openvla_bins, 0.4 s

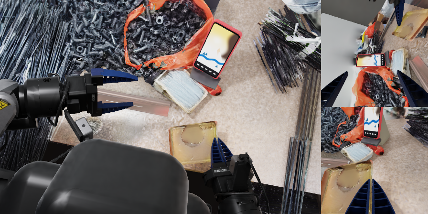R 146 94 969, -18 -78 60, 97 -6 23, 4. L -72 -37 870, 97 -8 23, -15 52 84, 102. Camera 1032, 0 -16 -99

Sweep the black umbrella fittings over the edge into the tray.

121 173 126 127 133 157 0 147 145 132 149 124 153 255
